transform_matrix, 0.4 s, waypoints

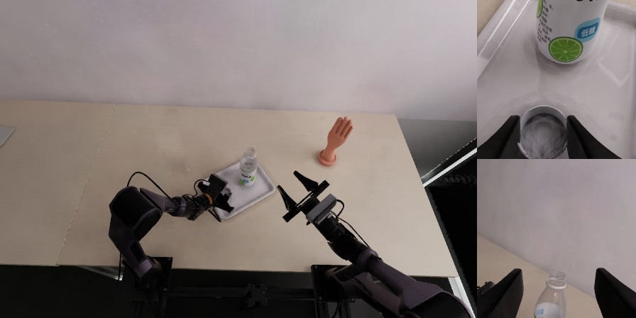R 227 -118 293, 71 68 19, 66 -73 19, 59. L 301 80 31, 59 -45 -68, -61 -80 0, 39. Camera -113 28 951, 53 1 -85, 6 -100 3
right matrix: -0.268 0.657 0.705 0.227 0.009 -0.730 0.683 -0.118 0.963 0.189 0.190 0.293; gripper: 0.059
left matrix: 0.539 -0.605 0.585 0.301 -0.407 -0.796 -0.448 0.080 0.737 0.003 -0.676 0.031; gripper: 0.039

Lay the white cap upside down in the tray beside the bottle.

right matrix: -0.269 0.656 0.705 0.227 0.007 -0.731 0.682 -0.118 0.963 0.189 0.192 0.293; gripper: 0.060
left matrix: 0.533 -0.595 0.602 0.304 -0.400 -0.804 -0.440 0.082 0.746 -0.006 -0.666 0.020; gripper: 0.027
